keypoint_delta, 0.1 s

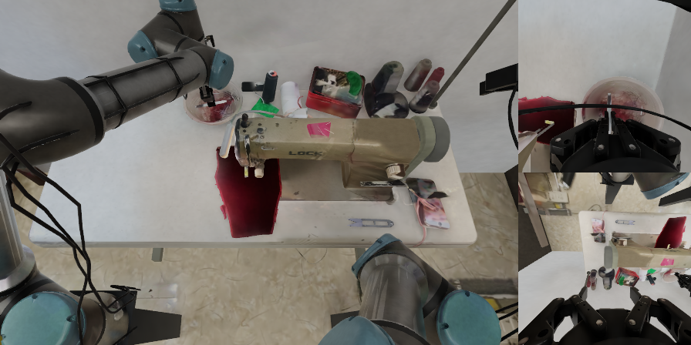R 440 446 375, -3 89 45, -100 -2 -1, 88. L -133 783 604, 14 98 -14, -15 16 98, 7. Camera 853, 1 90 43, 100 -1 0

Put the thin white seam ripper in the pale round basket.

L501510499501499493498501507
